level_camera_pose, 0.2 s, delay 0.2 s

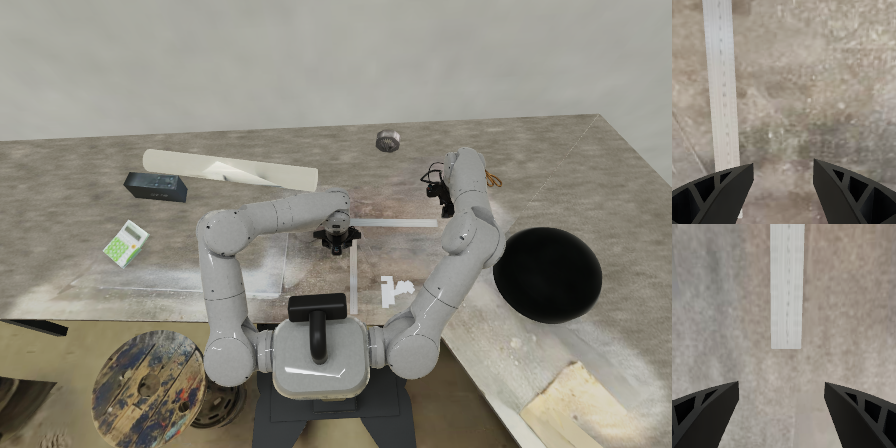R 355 1133 637, 0 100 0, 2 0 100, 50. L -20 1148 503, -1 100 0, -100 -1 1, 44. Camera 1257, -2 89 46, 100 2 0
R589783409500600500502500600050 L495787376499600500400499501044

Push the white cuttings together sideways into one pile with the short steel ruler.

L495787376500600500400500501045
